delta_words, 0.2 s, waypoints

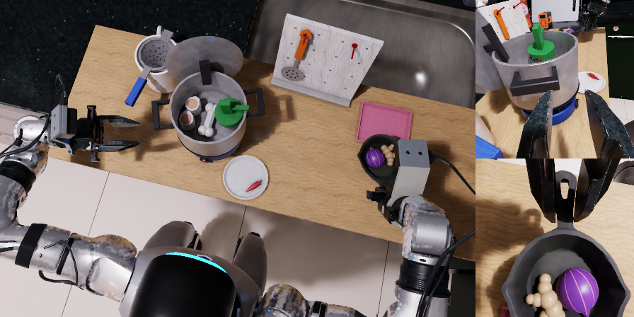R 277 773 132, 2 90 43, -100 1 2, 17. L -183 692 222, 100 1 2, 2 7 -100, 29. Camera 848, 0 97 25, 100 0 0

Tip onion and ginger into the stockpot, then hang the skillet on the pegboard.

R left 21 up 18 away 27 tipaway 7 ccw 5 tipleft 2 close 17 L right 0 tipaway 0 open 1
